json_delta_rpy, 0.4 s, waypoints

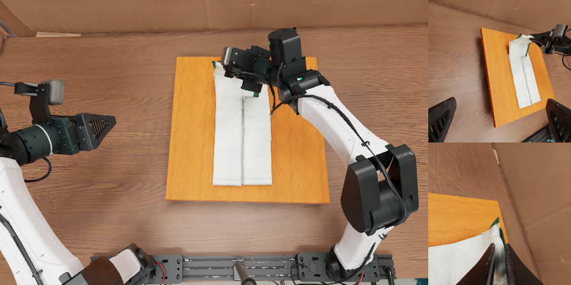R 490 6 213, 52 69 -50, 83 -27 49, 12. L 288 291 334, 57 -52 -64, -22 -84 49, 97. Camera 45 32 888, 33 3 -94, -2 -100 -4

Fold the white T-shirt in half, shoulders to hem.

{"right": {"position": {"x": -57.7, "y": 4.2, "z": 65.0}, "rotation": {"roll": 1.9, "pitch": -13.9, "yaw": 4.2}, "grip": 0.00}, "left": {"position": {"x": 0.1, "y": -0.2, "z": 0.2}, "grip": 1.00}}
